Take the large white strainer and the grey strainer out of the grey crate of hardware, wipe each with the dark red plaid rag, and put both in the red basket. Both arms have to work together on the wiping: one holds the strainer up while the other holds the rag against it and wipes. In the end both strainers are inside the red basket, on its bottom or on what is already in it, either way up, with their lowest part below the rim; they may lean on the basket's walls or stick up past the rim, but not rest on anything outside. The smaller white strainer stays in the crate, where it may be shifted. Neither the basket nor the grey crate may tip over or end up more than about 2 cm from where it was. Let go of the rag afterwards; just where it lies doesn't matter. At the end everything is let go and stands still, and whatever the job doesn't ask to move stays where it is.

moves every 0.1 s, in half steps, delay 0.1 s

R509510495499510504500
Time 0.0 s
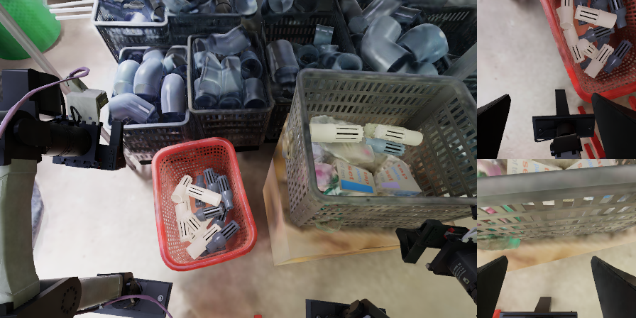C563 R600623276507554584600502490087 L428624315507588547599499488087

R518518487497520509500
R537538476495540517500
R552548468494556523500
R561558464492568530500
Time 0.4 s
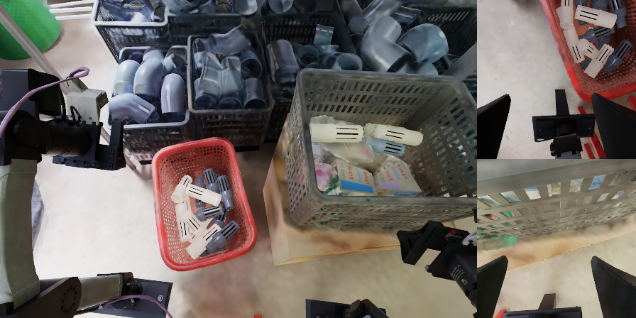C563 R603627274514557581598506479087 L428624315507588547599499488087

R565560465495574533500
R567564463497576535495
R567564461499578535495
R566564459502578536495
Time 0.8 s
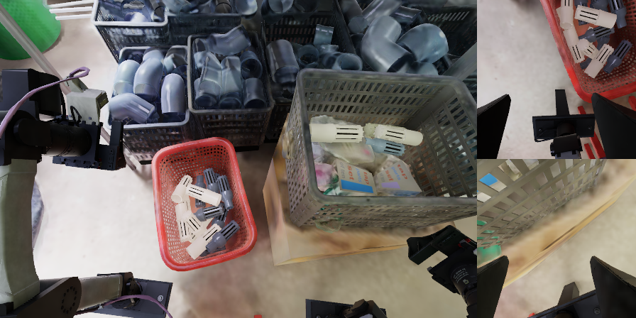C563 R614638268532565569581519444084 L428624315507588547599499488087

R564566458504578536500
R564570456504580536500
R564574454504578538500
R562574446504580538500
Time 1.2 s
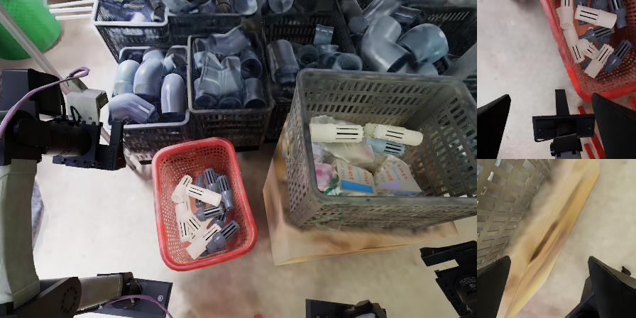C563 R624650261545572554548531418081 L428624315507588547599499488087

R560576442504580538500
R553578437506580536494
R548578432508580535494
R541578427508580535495
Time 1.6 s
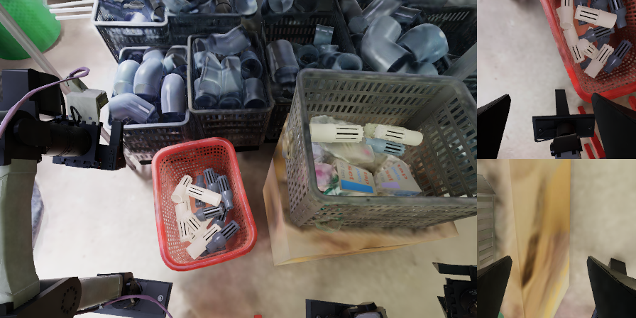C563 R633662252548580536505538408077 L428624315507588547599499488087

R539578423507578533500
R532580420507578533500
R527582417507578533500
R523580411509580531495
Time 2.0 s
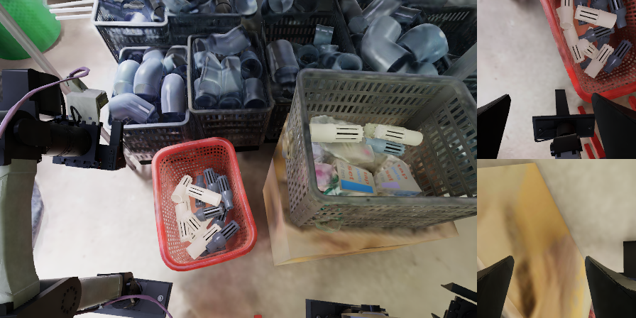C563 R640676240542589520460538416074 L428624315507588547599499488087

R518580408509580529495
R511582403509580529495
R509586401509580529500
R500592397510580527500
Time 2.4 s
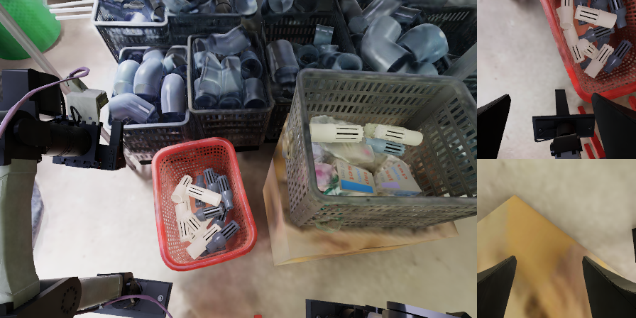C563 R643690225533594509424531443068 L428624315507588547599499488087

R492596394510580527500
R476602397510580527495
R468608400512580526495
R450616413512580524494
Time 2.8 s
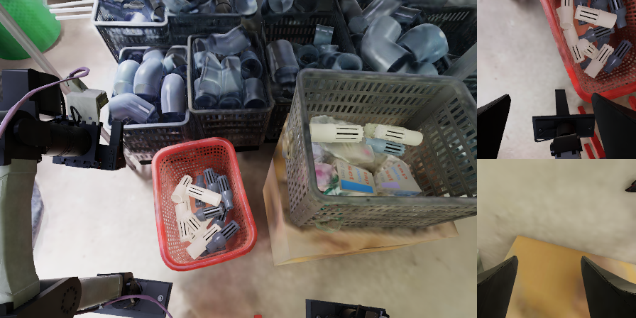C563 R643707207521598503404522482065 L428624315507588547599499488087

R436622425514580524500
R416624456516578526495
R402624481518578525500
R397610516518576525500
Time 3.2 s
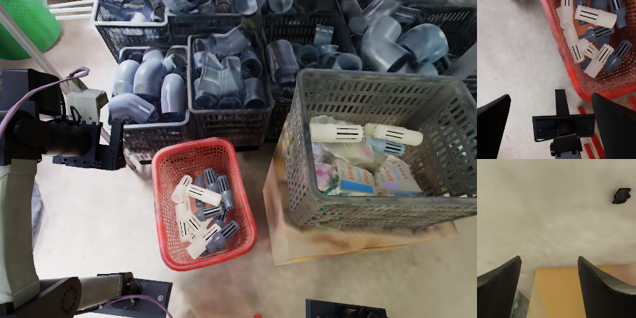C563 R633727196512599504404510524058 L428624315507588547599499488087

R398596536516572526500
R416570546512562524500
R430550541510552523500
R448532532505542519495
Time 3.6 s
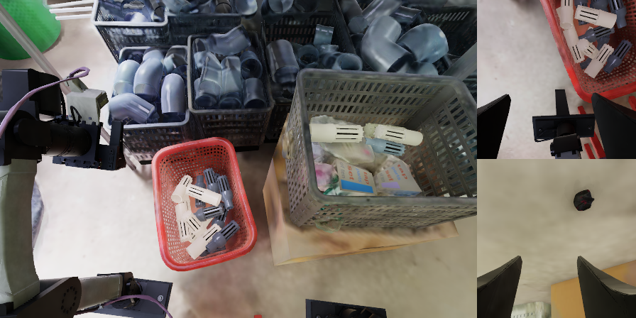C563 R618742202502599510417496555058 L428624315507588547599499488087

R459526523502536516495
R468518517500528514500
R472514515500522512500
R475512510500518510500
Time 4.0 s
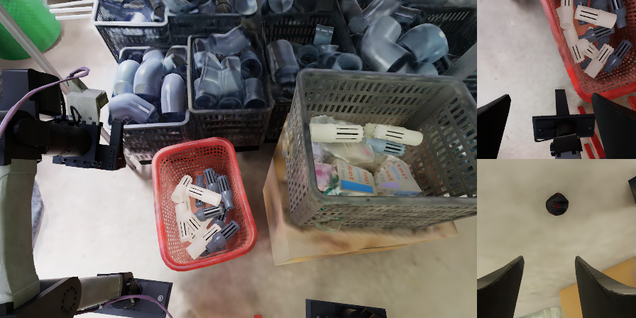C563 R613745206498599513427490567053 L428624315507588547599499488087

R479510507499516508500
R482508503499512508500
R486506502499508506500
R490506500499506506500
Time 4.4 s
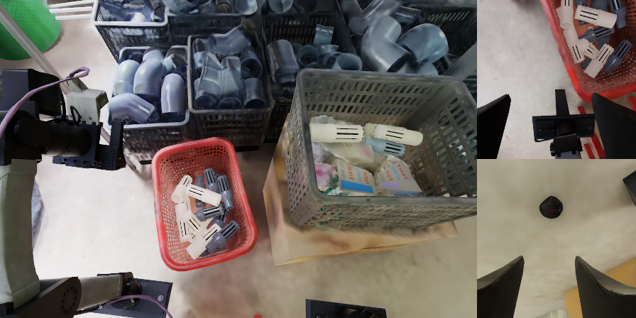C563 R612746207497599512430489571053 L428624315507588547599499488087

R490506500499506506500
R488506500499506506500
R490506500499504506500
R490504502501504506500
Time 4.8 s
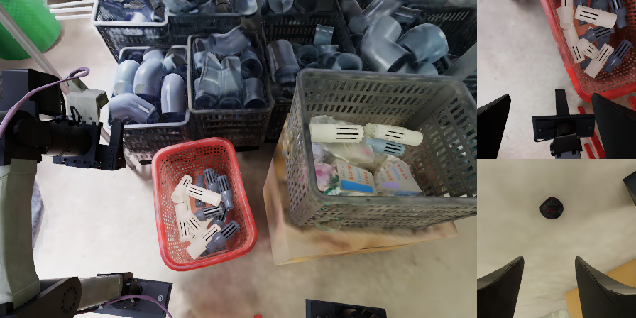C563 R612746207497599512431489571053 L428624315507588547599499488087

R490504502501504504500
R492506499
R492506499
R490504502501504504500
R490504500
R490504500
R492504499
R492504499
R492504499
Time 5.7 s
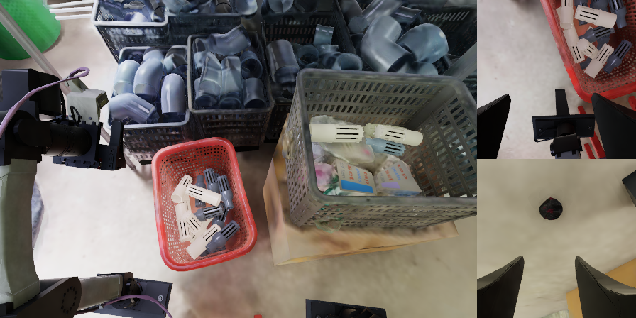C563 R611746207497599512431489572053 L428624315507588547599499488087

R492504499
R492504499
R488526498495500507500
R483548497493498509500
R480564499494498511500
R483570495491496509500
R490562489491496505500
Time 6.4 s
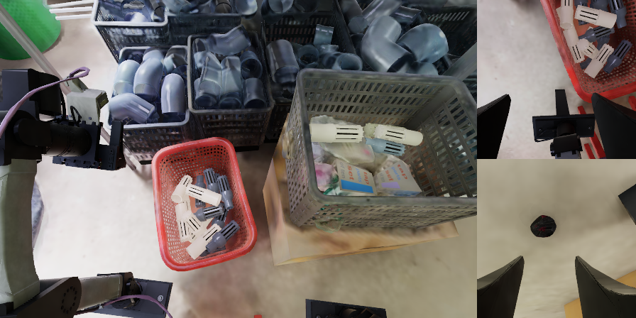C563 R609754208494599510432489572053 L428624315507588547599499488087

R493550493495498505500
R495538495
R497532492
R501524492
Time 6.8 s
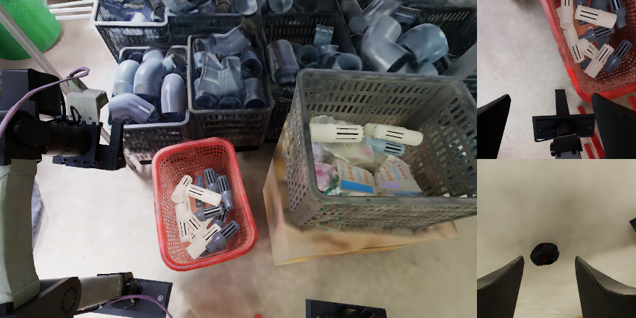C563 R608762207492599508432489572053 L428624315507588547599499488087

R501520492
R501514492
R501510492
R501506492
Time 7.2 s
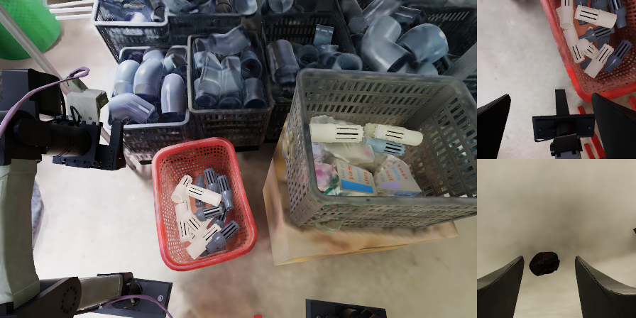C563 R607765207492599508432489572053 L428624315507588547599499488087

R503506491
R503506491
R503506491
R503506491
R501506492
R501504494
R499502496
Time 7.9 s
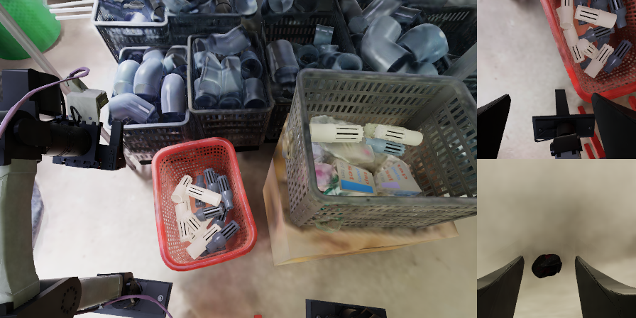C563 R608765207492599507432490572053 L428624315507588547599499488087

hold
hold
R502502498500498500460
R502502498500498500460
R500500498500498500466
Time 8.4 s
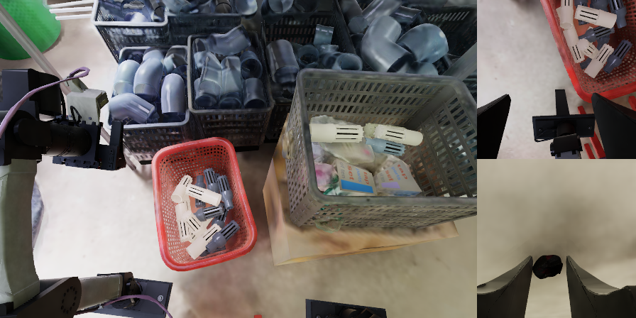C563 R608765206492599506431490572029 L428624315507588547599499488087

R500500500500500500478
R500500500500500500478
R500500500500500500478
R507476495 L521496491506504499500
R514450488 L542490483512508498500
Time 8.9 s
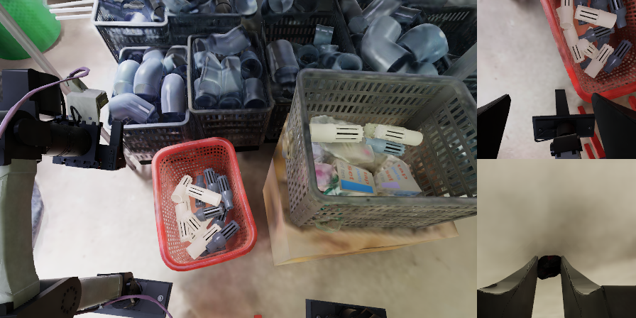C563 R608765206492599507431490572023 L428625314507588547599499488087

R564428494506480497490 L584476465526518496495
R612418503509460491490 L611458446540522494495
R647412523508444485490 L629452429548528486492
R661404533506442477490 L628454425550528482495
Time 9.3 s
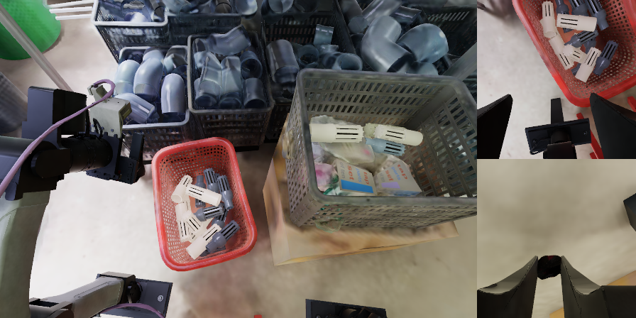C563 R614754210485598513421481558023 L444623309517581556596498473082

R646388556504444475490 L625464422547528476492
R629376571504444475490 L622470424547528474495
R602366585502446473490 L615472421544528471492
R589360591501446469490 L607470420544528469495
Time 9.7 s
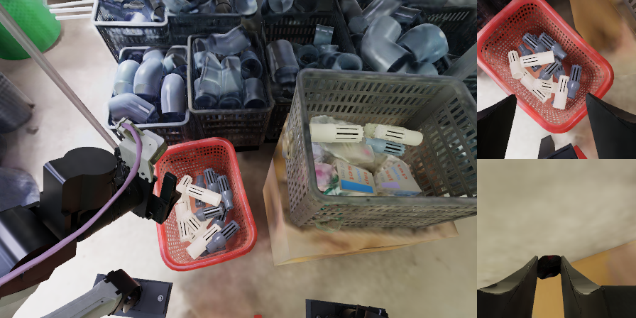C563 R633736219488599511404485525023 L470617295545557568584497446073

R562354598501448467490 L599470420541524467492
R544352602501450467490 L595472418539522468494
R516350605503454467490 L581476421536516470493
R496352606505456467490 L569480424532512475500
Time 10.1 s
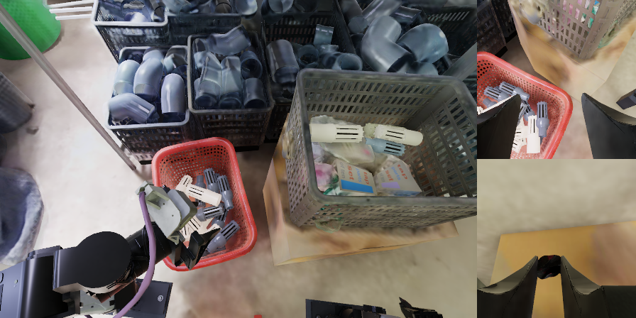C563 R639713235497600507400497494023 L494611277573528562565495425064

R471356602507456465490 L546484442527504482495
R455360600511458464490 L530486457524500488500
R436366593516458461490 L518490471519496493500
R423370589520456460490 L513494478517496495500
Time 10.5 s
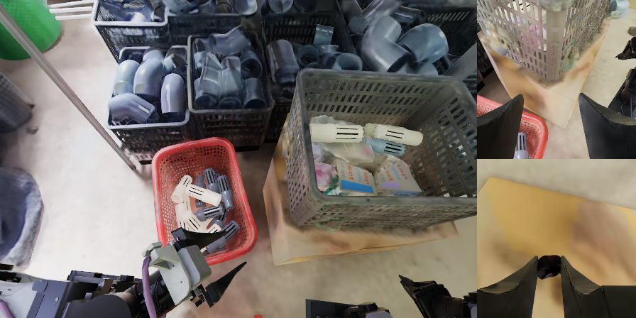C563 R631691251510599509407513465023 L505608264582508556556496418059

R410372585528452459490 L510498486514496498500
R399374581532448461490 L508500489510496500500
R396376573540444461490 L505498491508496501500
R395378565545442465490 L503496493508498499500
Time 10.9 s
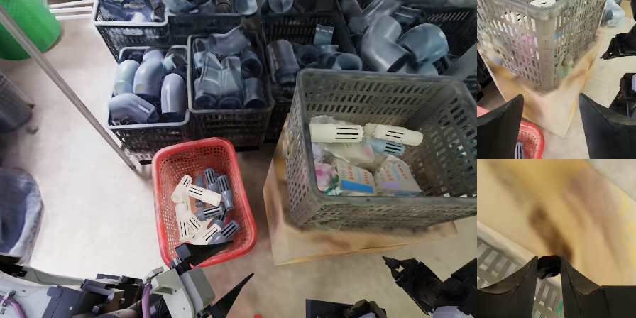C563 R612672263525593527428536440023 L508607260583503556556498417059

R394384549548440470490 L500498498506498499500
R394388537549440476490
R397390524550440480490 L496496501
R395392516550438482490 L496496501
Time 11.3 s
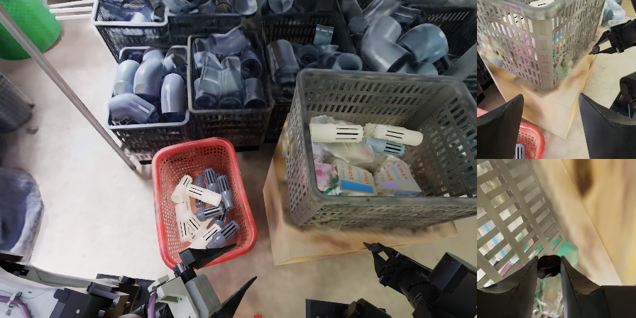C563 R594656271523578558463562431023 L509608260583502556556500417059

R398392510552438486490 L496496501
R402390505555440489490 L496494503
R401394499554442494490 L496494503
R400396495554442498490 L496494501
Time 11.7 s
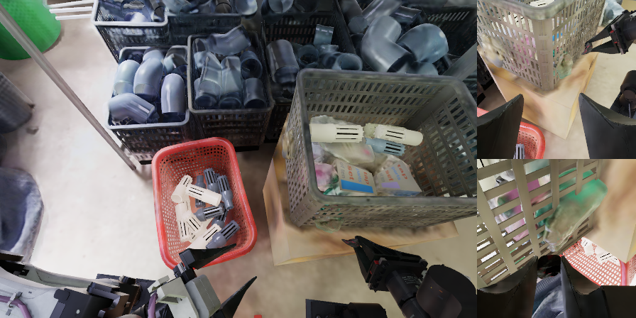C563 R575641273498558581497581442023 L509608260583502556556501417059

R398394494556448505490 L496494501
R391394491554450512490 L496494503
R380404482547454517490 L496494503
R376422483539460516490 L496494501
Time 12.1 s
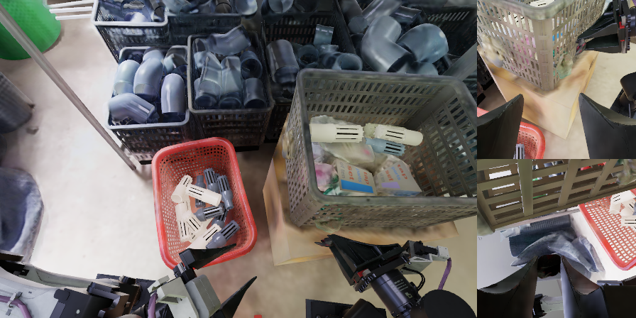C563 R552622272461527588510596474023 L509608260583502556556501417059

R366448483530468511490 L496494501
R362462483526474508490 L496494503
R378480483518480501490 L496494503
R398492484514486498490 L496494501
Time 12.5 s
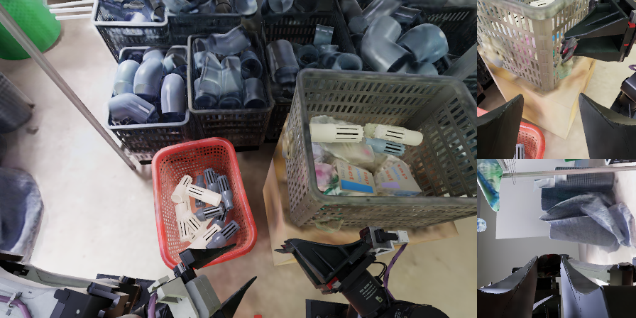C563 R528608268439503579499600495023 L509608260583502556556501417059

R426502479509486495490 L496494501
R443506474505486495490 L496494501
R462502476504488497490 L496494503
R470496476502488500490 L496494503
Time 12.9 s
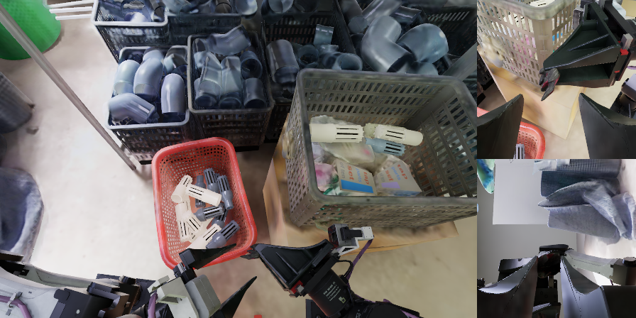C563 R514609265433501574501600499023 L509608260583502556556501417059

R479494481502490502490 L496494501
R483488482503492504490 L496494501
R489486483503492504490 L496494503
R496488486503494504490 L496494501
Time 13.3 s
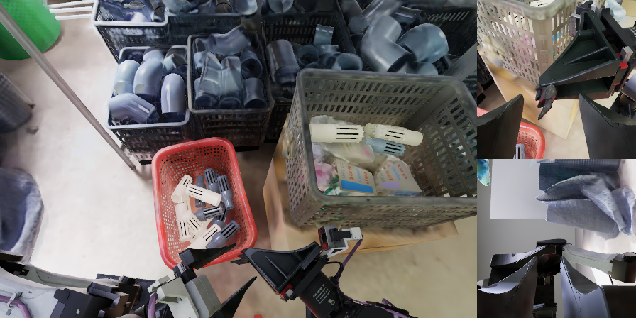C563 R510610264431502572502600499023 L509608260583502556556501417059

R498486488503494504490 L496494501
R500486488503494504490 L496494503
R500488488503496504490 L496494501
R500488488501494504490 L496494501
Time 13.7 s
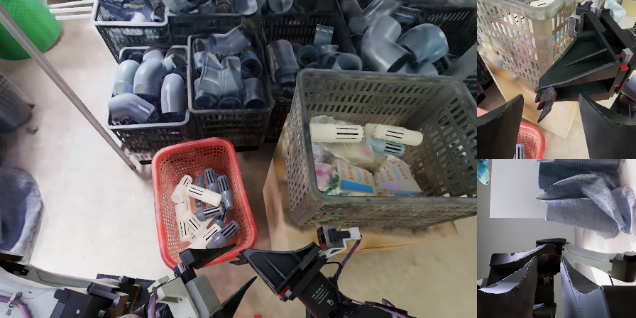C563 R510610264431502572502600500023 L509608260583502556556501417059

R500488488501496504490 L496494503
R500488490 L496494503
R500488490 L496494501
R500488490 L496494501
R500488490 L496494503
R500488490501496504490 L496494503
R500488490501496504490 L496494501
R500488490501494504490 L498494500
R500488490501496504490 L496494503
R502486486501496504490 L496494503502498500489
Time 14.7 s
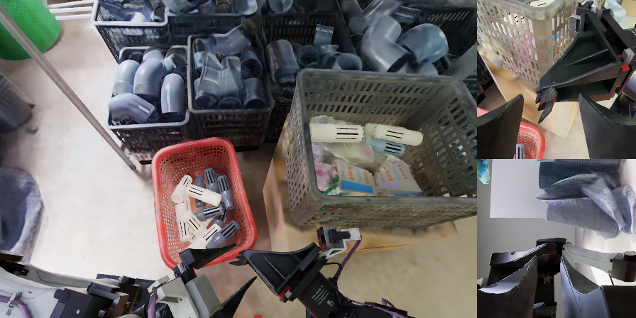C563 R510609263431502572502600500023 L509608260583502556556501417059

R503484481501496504490 L496494501502498500489
R503484483 L496494501502498500484
R504484489 L498494500502498500490
R507482491 L498494502502498500494
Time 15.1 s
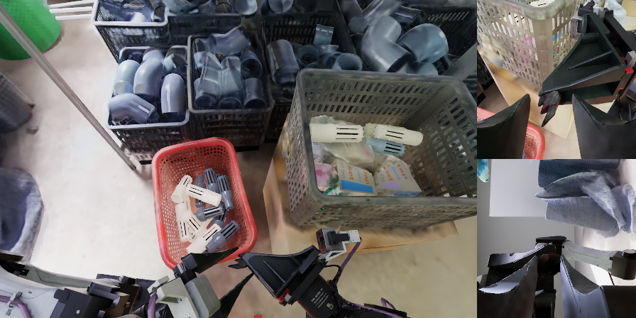C563 R510610262430502572502600500023 L509608260583502556556501417042

R505482491 L496494503
R505482491501496504490 L496492503
R504482489501496504490 L496492501
R504480489501496504490 L496492501502498500461
R505478491501496506490 L496492503502498500461
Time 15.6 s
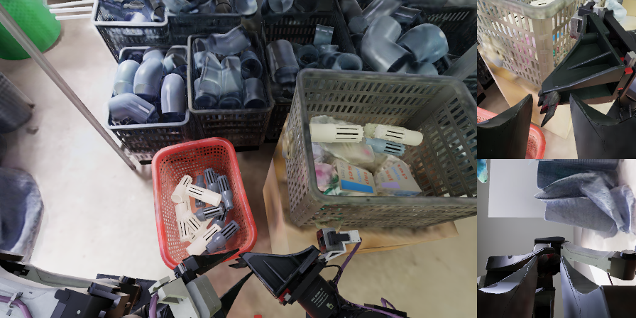C563 R510610262431502572503600500023 L509608260582502557557501418029

R505478491501496506490 L498492500502500498482
R505478491501496506490 L498492498502500498485
R505478491501496506490 L498492498502500498485
R505478491501496506490 L498492498502500498485
R505478491501496506534 L498492498
R503480491501496506534 L498492498
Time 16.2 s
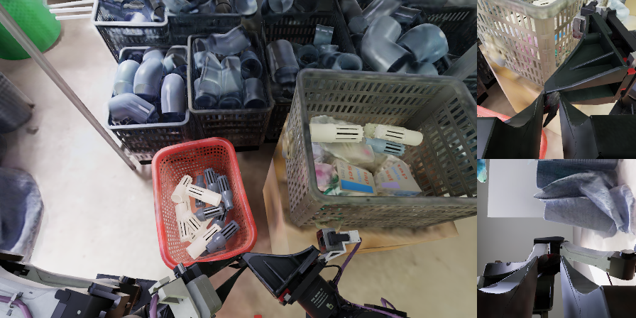C563 R510610262431503572503600500025 L508608260582503557557502418016

R501482492501496504527 L498492498
R501486492 L498492498
R501490494 L498492498
R501492494 L498494500
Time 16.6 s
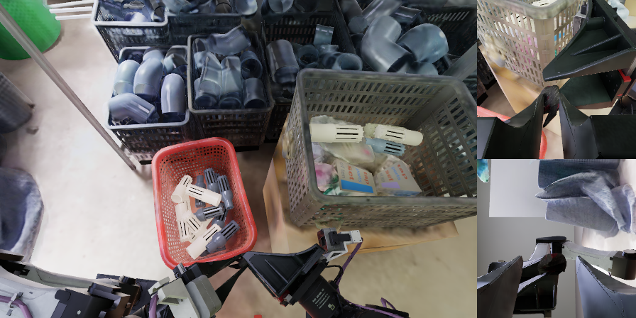C563 R510609262430502572502600500055 L509608260582502557557501418016

R499492494 L498494500
R521490495 L498496500
R542488495 L498496500
R570464519501508504500 L498496500
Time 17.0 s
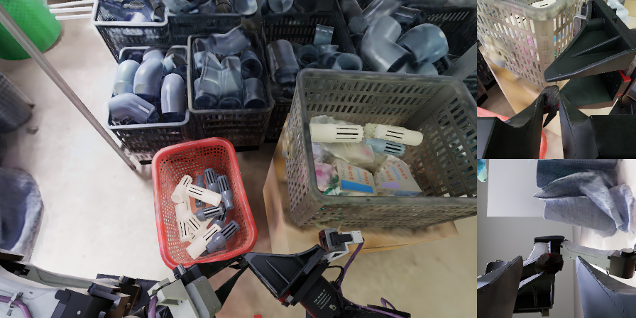C563 R511609262430503571504600500055 L509608260582502557557502418016

R584448546500518502500 L498496500
R585426576498530500500 L498496500
R577416589494532501500 L498498502
R569420603490534500507 L498496502
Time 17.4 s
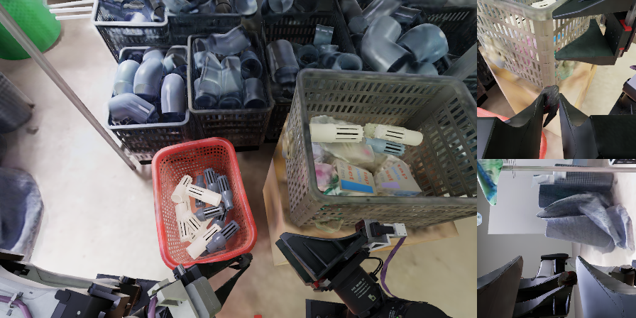C563 R527601271442504581504600498055 L509608260582502557557502418016

R560438610486532498507
R559462616481528497506 L494498503489502496490
R561476618479524497500 L491500505480504491490
R565492615473520496500 L483496509459510482490
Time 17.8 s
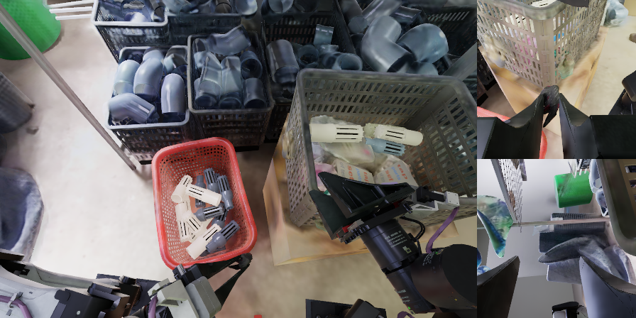C563 R541590292465513593506599489063 L508608260582503557557501418016

R568502613469518495500 L480492511441514473490
R568520613463514496506 L481484505425518463490
R568534611457512495506 L483472495418524454490
R567556605453510495505 L484468488416528452490
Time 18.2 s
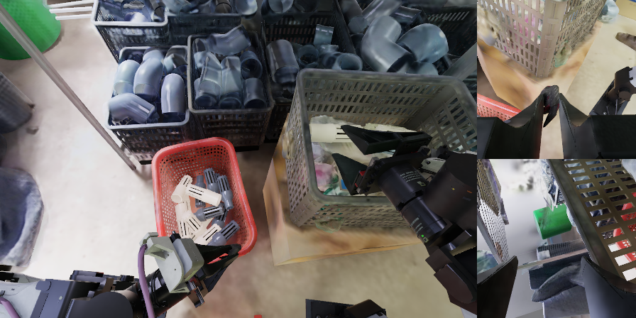C563 R555593313482535592508594466067 L503612265583511555556477420016

R568566599453508495500 L485468482414530453490
R570580588455508497500 L486474474414534455490
R572590584459508496500 L487478470414536457490
R573604576463508498505 L487488468413540459490
